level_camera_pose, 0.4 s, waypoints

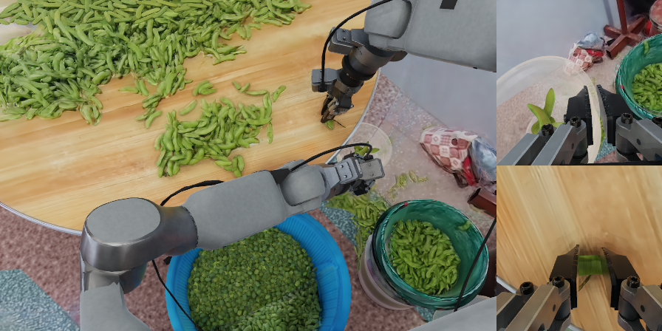R 175 816 553, -21 98 1, 4 -1 100, 21. L 308 895 458, 70 57 42, 28 31 -91, 8. Camera 830, 0 89 46, 100 0 0
R544704388479598501504499600021 L577724365570557542528531409008

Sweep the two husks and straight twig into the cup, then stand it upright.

R553704384480598506525500597022 L577724365570557542528531409000
